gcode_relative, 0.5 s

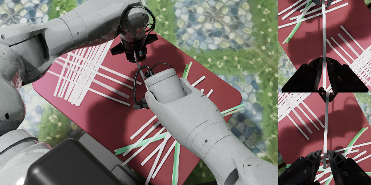R 304 124 87, 7 18 -98, 91 -42 -1, 19. L 373 267 82, -8 -15 -99, -89 46 0, 6. Camera 98 1 1040, 20 18 -96, 68 -74 0

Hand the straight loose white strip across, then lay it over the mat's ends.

T1 G91 G1 X-22.5 Y-38.7 Z25.8 A0.9 B-0.6 C-9.6 S20.3
T2 G91 G1 X0.9 Y46.7 Z-1.8 A-0.1 B-0.6 C5.7 S0.0
